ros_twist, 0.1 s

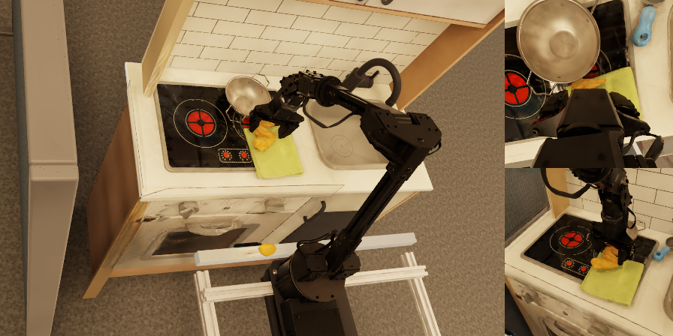R 306 -7 42, 3 0 -100, -20 -98 -1, 56. Camera -208 498 864, 41 -44 -80, -19 -90 40

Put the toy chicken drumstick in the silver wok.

twist: {linear: {x: 0.009, y: -0.012, z: -0.013}, angular: {x: -0.09, y: -0.06, z: 0.04}}
gripper: {position: 0.056}
